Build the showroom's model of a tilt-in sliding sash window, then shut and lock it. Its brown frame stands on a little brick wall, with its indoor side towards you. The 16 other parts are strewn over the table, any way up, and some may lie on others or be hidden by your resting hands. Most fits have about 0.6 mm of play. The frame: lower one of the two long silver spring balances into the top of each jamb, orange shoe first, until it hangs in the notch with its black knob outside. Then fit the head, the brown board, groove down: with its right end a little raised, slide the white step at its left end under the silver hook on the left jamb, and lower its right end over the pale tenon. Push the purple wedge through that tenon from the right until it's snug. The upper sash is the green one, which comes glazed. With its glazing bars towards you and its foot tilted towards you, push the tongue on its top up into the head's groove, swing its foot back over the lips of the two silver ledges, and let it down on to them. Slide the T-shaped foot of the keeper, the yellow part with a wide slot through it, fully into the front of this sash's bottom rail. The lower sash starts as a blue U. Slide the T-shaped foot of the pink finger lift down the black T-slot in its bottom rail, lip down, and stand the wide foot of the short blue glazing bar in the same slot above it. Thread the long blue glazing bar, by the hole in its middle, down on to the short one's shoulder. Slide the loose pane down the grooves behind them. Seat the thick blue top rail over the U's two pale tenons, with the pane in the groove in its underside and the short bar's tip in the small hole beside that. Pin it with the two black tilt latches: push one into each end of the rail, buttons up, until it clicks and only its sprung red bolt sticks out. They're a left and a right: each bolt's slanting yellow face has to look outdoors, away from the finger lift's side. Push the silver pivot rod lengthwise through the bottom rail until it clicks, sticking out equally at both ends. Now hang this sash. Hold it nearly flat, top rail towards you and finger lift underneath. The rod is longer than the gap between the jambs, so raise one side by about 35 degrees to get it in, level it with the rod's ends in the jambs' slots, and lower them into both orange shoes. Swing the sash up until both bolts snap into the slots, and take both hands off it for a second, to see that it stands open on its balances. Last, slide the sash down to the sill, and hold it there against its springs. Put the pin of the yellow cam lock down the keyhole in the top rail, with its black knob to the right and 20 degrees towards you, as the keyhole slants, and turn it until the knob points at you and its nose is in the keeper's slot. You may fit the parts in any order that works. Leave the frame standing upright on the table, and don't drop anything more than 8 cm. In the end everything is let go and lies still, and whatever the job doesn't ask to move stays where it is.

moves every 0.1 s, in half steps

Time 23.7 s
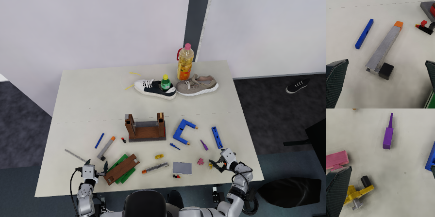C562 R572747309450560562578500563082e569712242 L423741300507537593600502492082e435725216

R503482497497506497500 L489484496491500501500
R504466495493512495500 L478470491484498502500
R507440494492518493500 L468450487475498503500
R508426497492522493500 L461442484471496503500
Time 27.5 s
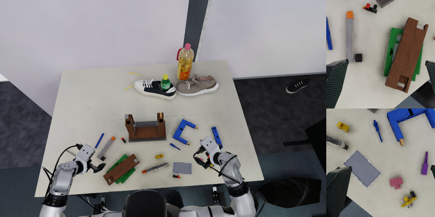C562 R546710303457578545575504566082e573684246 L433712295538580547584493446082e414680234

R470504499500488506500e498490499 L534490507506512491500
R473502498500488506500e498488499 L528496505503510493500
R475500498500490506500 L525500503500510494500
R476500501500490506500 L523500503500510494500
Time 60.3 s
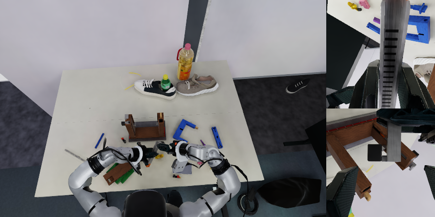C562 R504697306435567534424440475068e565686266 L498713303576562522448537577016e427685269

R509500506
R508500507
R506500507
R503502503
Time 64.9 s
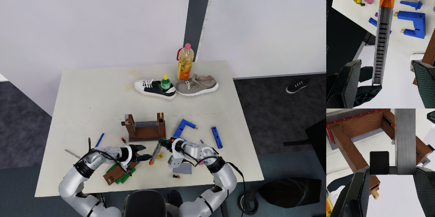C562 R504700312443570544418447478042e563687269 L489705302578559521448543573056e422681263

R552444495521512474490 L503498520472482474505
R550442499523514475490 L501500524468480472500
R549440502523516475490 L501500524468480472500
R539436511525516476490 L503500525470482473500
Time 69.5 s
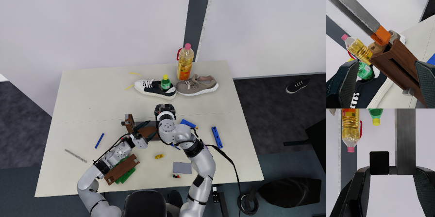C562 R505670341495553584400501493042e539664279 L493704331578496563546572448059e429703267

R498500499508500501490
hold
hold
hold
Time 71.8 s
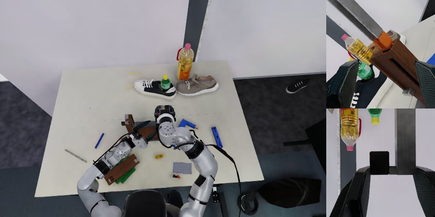C562 R504672341494550586400501493042e541666279 L493704331578496563546572448059e429703267

R498502499
R500504500
R500504500
R500504500
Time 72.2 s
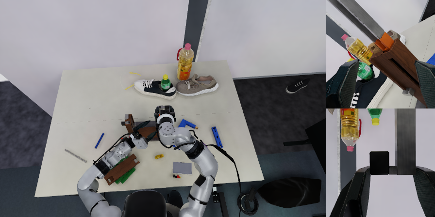C562 R504672341494550586400501493042e541667279 L493704332578496563546572448059e429703267

R498504499
R498506499
R498504499
hold
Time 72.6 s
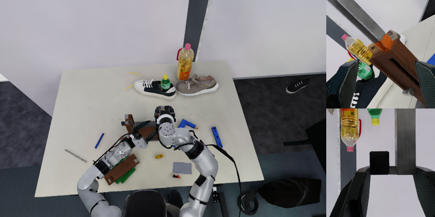C562 R504673341494550586400501493042e542667279 L493704332578496563546572448059e429703267

hold
hold
R500514500
R500526500500500500490
R498542499
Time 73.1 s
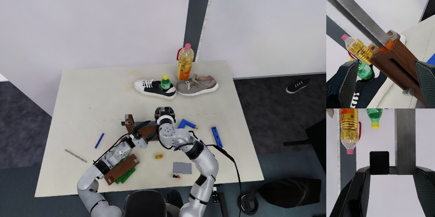C562 R504676341494551586400501493042e543669280 L493704332578496563546572448059e429703267

R498550499
R497552501
R499552502
R499552502
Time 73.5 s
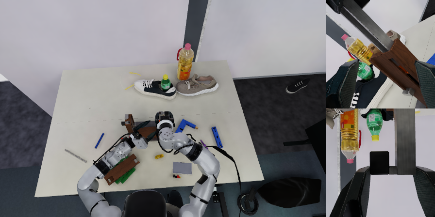C562 R504686341494551586400501493042e545675281 L493704332578496563546572448059e429703267

R498552499
R498550499
R497544501
R499534502
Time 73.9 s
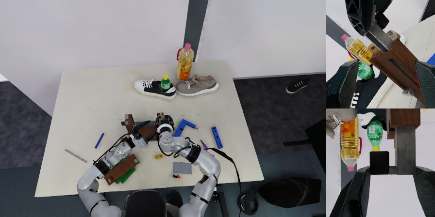C562 R504696341494551586400500493042e548681281 L493704332578496563546572448059e429703267

R499528502
R499524502
R499520502
R498516499
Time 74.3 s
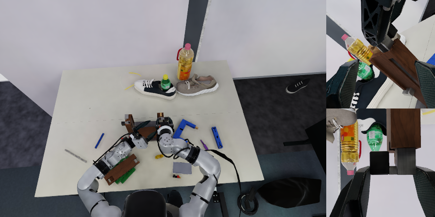C562 R504701341494551586400500493042e548684281 L493704332578496563546572448059e429703267

R498516499
R500512500
R499512502
R499514502
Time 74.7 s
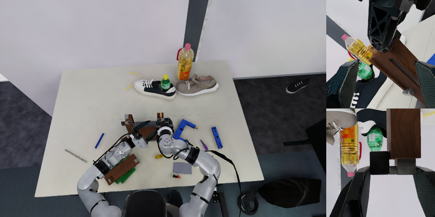C562 R504703341494551586400500493042e548685281 L493704332578496563546572448059e429703267

R500512500
hold
hold
hold
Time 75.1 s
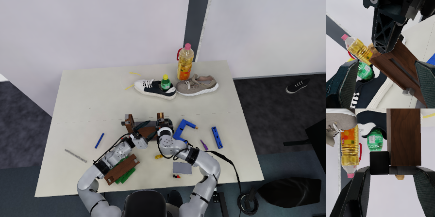C562 R504704341494550586400500493042e549686281 L493704332578496563546572448059e429703267

hold
R500498500502500501518
R500498500502500501518
R502490486500500500515
R503484471
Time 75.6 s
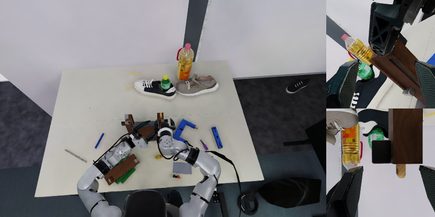C562 R505704340496550587400501494058e549686281 L493704332578496563546572448059e428703267

R500478457
R495474453
R485490462491502507523 L471498493497492497500
R475508471480508511523 L443496486494482493500
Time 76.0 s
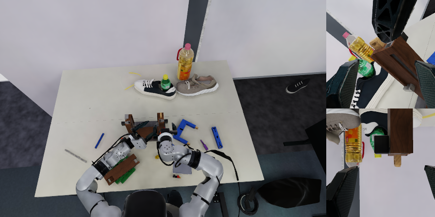C562 R504701333496552585400500495074e550684280 L489705331575496566548571449059e427702265

R469520475472512515512 L428492480491476490500
R470522477472512515500 L432486477490478487500
R476520480476512512500e477480508 L437488479492480488500
R477520482476512512500e480474507 L435488480493480486500
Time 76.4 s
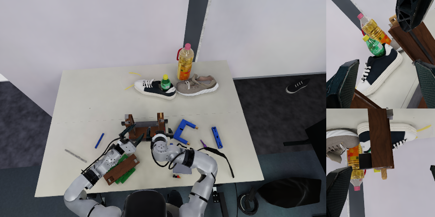C562 R499704329497562578400493501081e546684282 L477704328566497575557567453059e420699257

R478528480474512511500 L431488479493478486500
R476534480471512512500 L430486481493478486500
R474528479474512511500 L433486479493478486500
R476526480474514511500e476484506 L428488480493476486500
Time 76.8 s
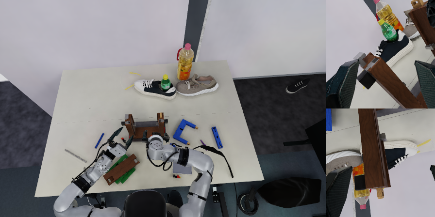C562 R495709325498574567401487511081e541683284 L462703324552498585569561460059e415692247

R476522480476514512500e477478504 L428490480493476486500e488466454
R476526480474514511500 L428488482493476486500e492462456
R475532477471512512500 L425484483493476484500
R476526480474512511500 L425480483494476487500
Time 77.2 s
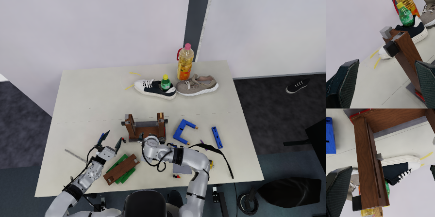C562 R490713322497583556404483521081e537681285 L449702320538500592578554468059e414684240

R476524480474512511500e478486502 L425486483495476485500
R474524479473514513500e478482500 L421490481493474486500
R476526480474514511500 L419494481493474486500
R475530477472514510500 L415498481493472486500
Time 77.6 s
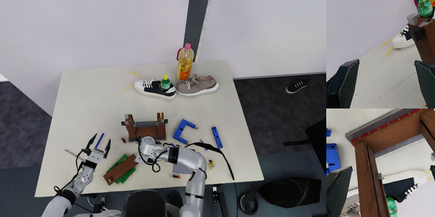C562 R487717319496589545406481530081e533679285 L438700317527501596584549476059e415675236

R474524479473512513500 L411498481493472486500
R474522479473512513500e480492501 L411500481490470487500
R474522479473512513500e481488499 L408502478489470489500
R472526478472514510500 L406504477489470489500
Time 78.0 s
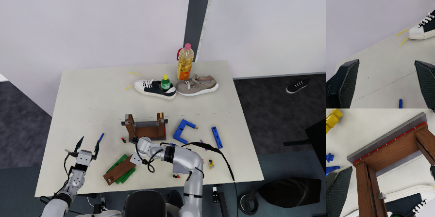C562 R481721315492595530411480540081e529679285 L424698313511504599590541488059e419667235

R475528477474514511500 L410504477491472490500
R470526477471516514500 L408504476489470491500
R466530473467516517500 L406504475489470491500
R458530470465518518500e474510500 L429502482493478495500
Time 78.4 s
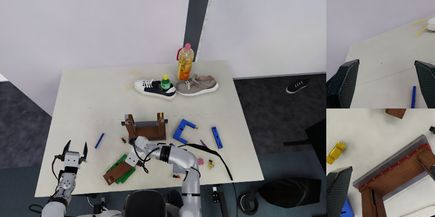C562 R476727310487598514416481551081e525682286 L411698310497510600594535499059e421664234

R459528468462518519500e474510500 L458504487496486499500
R461532467461520517500 L477504493497492501500
R459532468463518517500 L483504493497494501500e496506488
R459530468463518517500 L485504494e497506486
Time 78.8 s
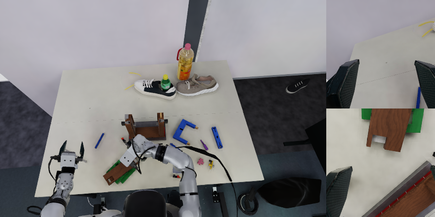C562 R469733304478597494424487564081e521686286 L408696310494508600594534503059e421664233

R460526471465518518500 L486514492495496502500
R471514482475514514500 L488518493492498503500
R474512483478512513500 L493502497
R474512483480510511500 L498498499
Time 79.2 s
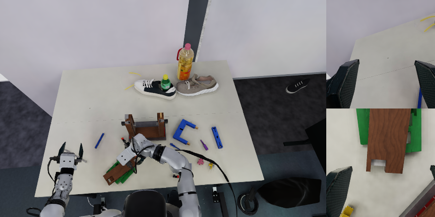C562 R465737301470594482431492572081e518690285 L407698309493511599594535503059e420664232

R474514479478508511500
R478508485483506510500
R482506486485506509500
R484506487488504508500
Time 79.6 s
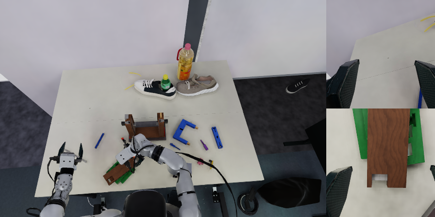C562 R462739300466591475435496576081e516692285 L407698309493511599594535503059e420664232

R483506484488504508500 Le496508490
R482506486486504507500e490500498 Le496508490
R482506486486504507500e490500498 L498506499
R489506489491502505500 L499512497
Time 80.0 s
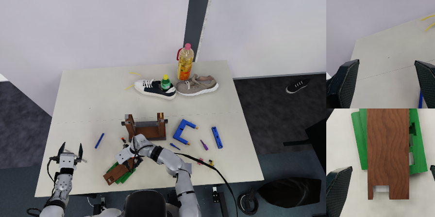C562 R460740298462588470438499578081e515693284 L407698309493511599594535503059e420665231

R492502493
R496500494 L503496503
R496500494 L501498503
R496500494
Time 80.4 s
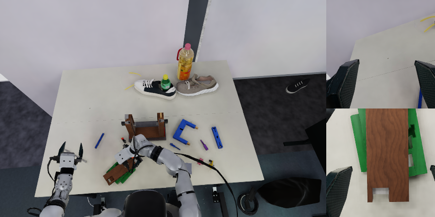C562 R459740297460587470438499579081e515693284 L407698309493511599594535503059e420665231

R496500494
R498500495
hold
hold
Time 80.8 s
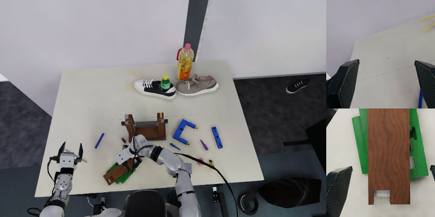C562 R459740297460586469438500578081e514694284 L407698309493511599594535503059e420665231

hold
hold
R491518494
R483536489
R483542489
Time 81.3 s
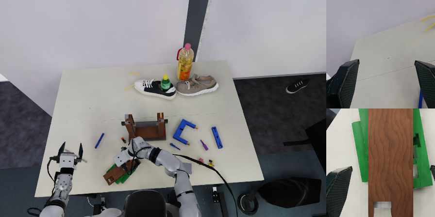C562 R457744295460586468437500578081e513695283 L407698309493511599594535503059e420665231

R487536495
R491532496
R491530494
R493526495
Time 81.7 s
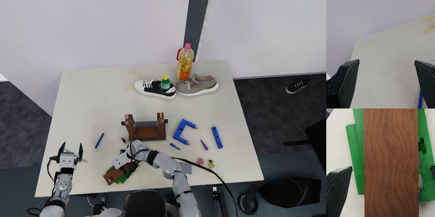C562 R454748293459586468438500578081e510698282 L407698309493511599594535503059e420665231

R494522498
R498516499
R502510501
R504506501
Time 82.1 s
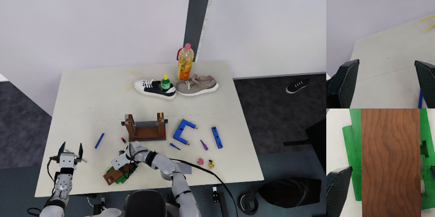C562 R453750293459586469438499578081e509699281 L407698309493511599594535503059e420665231

R504504501
R504506501500500500460
R504506501500500500460
R502504501500500500460
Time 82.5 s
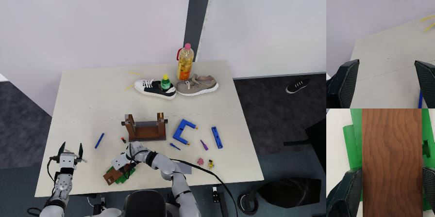C562 R453751292459586468438499578056e509699281 L407698309493511599594535503059e420665231

R501502503500500500460
R501502503500500500460
R502502501500500500460
R500486500
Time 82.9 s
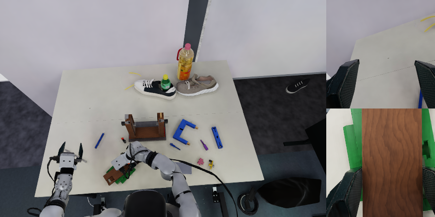C562 R454751293459586468437499578056e509699281 L407698309493511599594535503059e420665231

R502472501
R500454500
R493440495
R491454490
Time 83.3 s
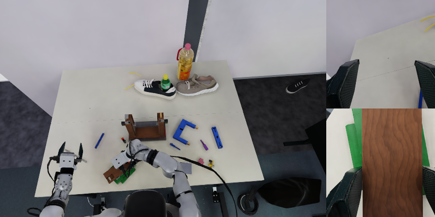C562 R455746294460587470438499579056e511696282 L407698309493511599594535503059e420665231

R493474491
R494486493
R495488496
R494488498
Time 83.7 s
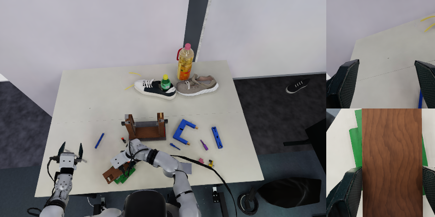C562 R454744293460586469438499578056e511695283 L407698309493511599594535503059e420665231

R494490498
R496494499
R496496499
hold
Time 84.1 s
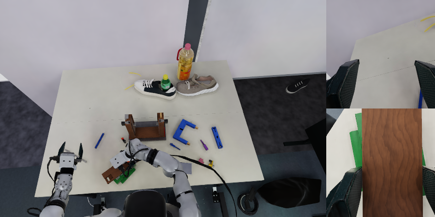C562 R454743293459586469438499578056e511695283 L407698309493511599594535503059e420665231

hold
hold
hold
R507494503507492499490
R514488508516482498490
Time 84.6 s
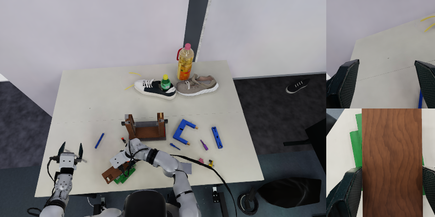C562 R454741293460586469436497577056e511694283 L407698309493511599594535503059e420665231

R522484511525472497490
R526486515528468494490
R528484516530466495490
R528482516530466495490
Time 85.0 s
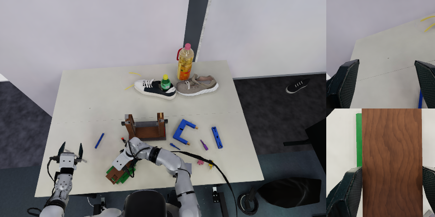C562 R458738295466591476423488562056e514690284 L407698309493511599594535503059e420665231

R528482516530466495490
R526482515530466495490
R528482516529466497490
R527482518529466497490
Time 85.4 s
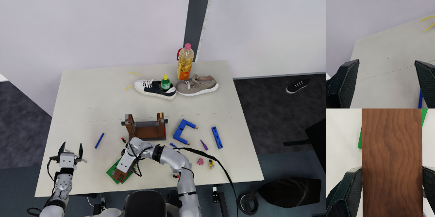C562 R462734298471595486412480542056e518686285 L407698309493511599594535503059e420665231

R527480518530464495490
R526480517532464496490
R529480518531466497490
R527480518529468497490 Le497506490
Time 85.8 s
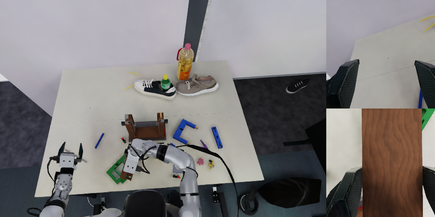C562 R467730300475597495405476521056e522683286 L407698309493511599594535503059e420665231

R525480519529468497490 Le497506490
R523480518531466497490 L501506498
R525480519531466497490 L500510496
R525478519531466497490
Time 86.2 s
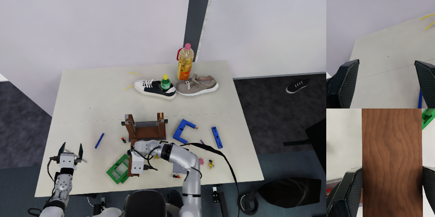C562 R471726303476597509403476494056e527679286 L407699309493512599594535503059e419666230

R525478519529466497490 L528500500501508492485
R525478519529466497490 L549510496500514485485
R523478518529468497490 L570520492496520477491
R521480517527470498490 L579522491495524474500
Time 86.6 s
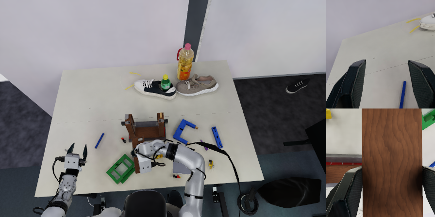C562 R476722305475595519407481470056e532676285 L416701308503513599596526493044e419666230

R514484514520478499490 L563518493497520480500
R514482514520480499490 L563518493497518480500
R516478515522478500490 L570522492496520477500
R516480515522480500490 L566522492496520479500
